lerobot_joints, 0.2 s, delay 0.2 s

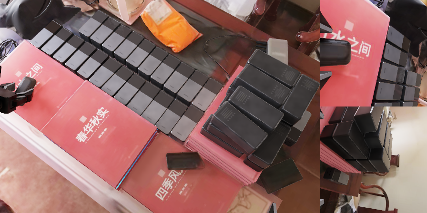R joints 42 -7 -6 -148 -9 27 4, 355 -231 240, 95 12 -28, 12 -99 0, 107. L joints -22 41 7 -51 9 28 -39, 516 598 72, 70 -6 -71, -9 -100 0, 60. Camera 207 55 994, 37 10 -92, 25 -97 0
{"right_j1.pos": 42.2, "right_j2.pos": -7.0, "right_j3.pos": -5.6, "right_j4.pos": -147.7, "right_j5.pos": -8.8, "right_j6.pos": 27.1, "right_j7.pos": 4.2, "right_grip.pos": 100, "left_j1.pos": -22.5, "left_j2.pos": 41.3, "left_j3.pos": 6.8, "left_j4.pos": -51.4, "left_j5.pos": 9.2, "left_j6.pos": 27.7, "left_j7.pos": -38.5, "left_grip.pos": 57}

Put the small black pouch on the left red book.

{"right_j1.pos": 42.2, "right_j2.pos": -7.0, "right_j3.pos": -5.6, "right_j4.pos": -147.7, "right_j5.pos": -8.8, "right_j6.pos": 27.1, "right_j7.pos": 4.2, "right_grip.pos": 100, "left_j1.pos": -18.6, "left_j2.pos": 42.3, "left_j3.pos": 9.2, "left_j4.pos": -58.5, "left_j5.pos": 10.7, "left_j6.pos": 32.1, "left_j7.pos": -38.3, "left_grip.pos": 57}
